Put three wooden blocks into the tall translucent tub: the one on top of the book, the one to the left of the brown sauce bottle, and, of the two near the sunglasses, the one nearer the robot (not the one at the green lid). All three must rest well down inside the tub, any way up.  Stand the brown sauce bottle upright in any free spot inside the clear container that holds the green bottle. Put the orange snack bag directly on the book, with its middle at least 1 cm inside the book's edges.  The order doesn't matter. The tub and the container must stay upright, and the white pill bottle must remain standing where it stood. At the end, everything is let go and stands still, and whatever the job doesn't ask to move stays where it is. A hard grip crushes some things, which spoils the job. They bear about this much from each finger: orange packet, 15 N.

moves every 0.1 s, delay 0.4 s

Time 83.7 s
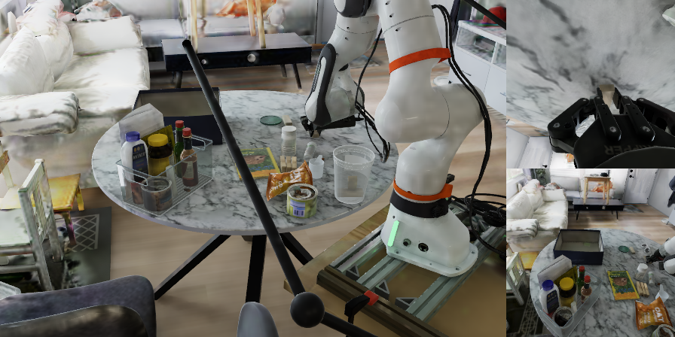C530 R558690641491588547402500481025e577551544

R500487500498499499490
R500474499497497498490
R502455488494493495490
R503441477491489492490
R506446463489487491490
R510455454489486491490
R514468449490486491490
R513482459493489493490
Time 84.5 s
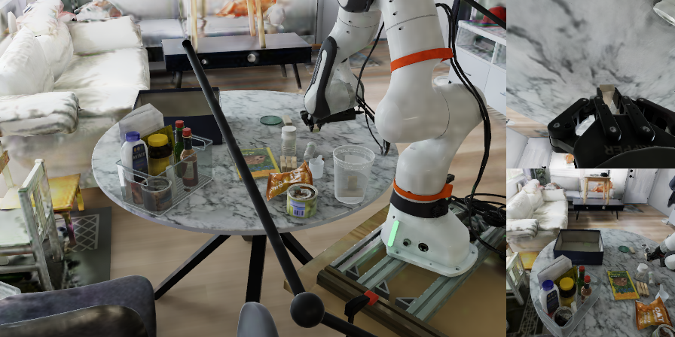C530 R557684640492589544402502479025e579547540

R512485460493489493490
R512485459492488492490
R512482456491487492490
R510483467494490493490
R511481466494490493490
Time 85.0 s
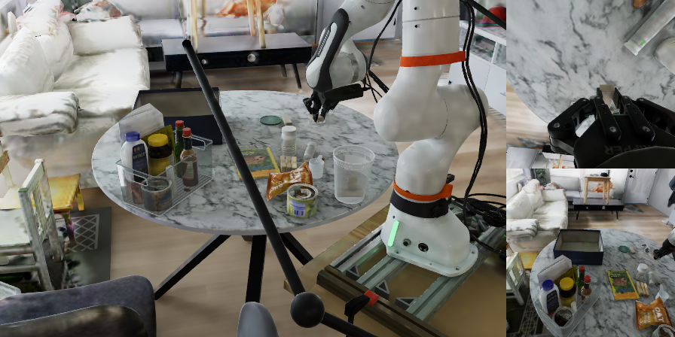C530 R559669626495594533406507466025e586534524

R511480463493489493490
R512479458492488492490
R510481468494490494490
R510480467494491494490
R510480464494490494490
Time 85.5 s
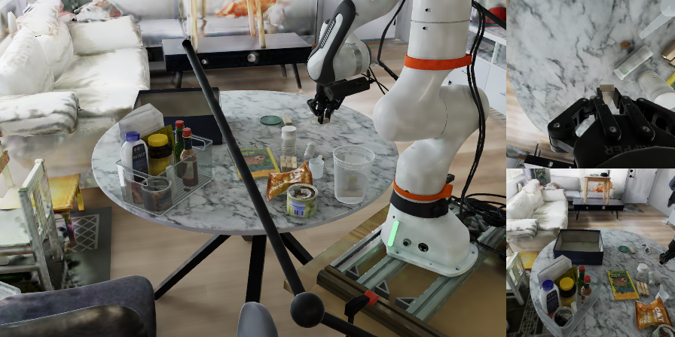C530 R561665612500597523411510455025e589528513

R510479459493489493490
R507481468495491495490
R506479467494490495490
R506478464493490494490
R507477460492489493490
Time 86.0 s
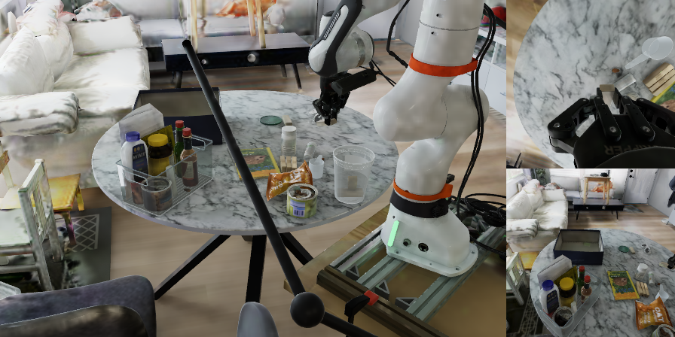C530 R565660598506599513418512444025e592525501

R505480469495491495490
R505479468495490495490
R506479466494489494490
R507477461493489493490
R505480471495491495490
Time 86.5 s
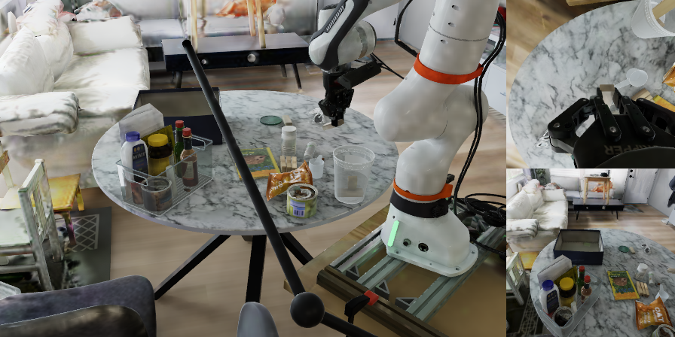C530 R567655583512599504426512434025e595523488

R505478470495491495490
R506478467495490495490
R507476462494489494490
R505479471496491495490
R505479470496490495490
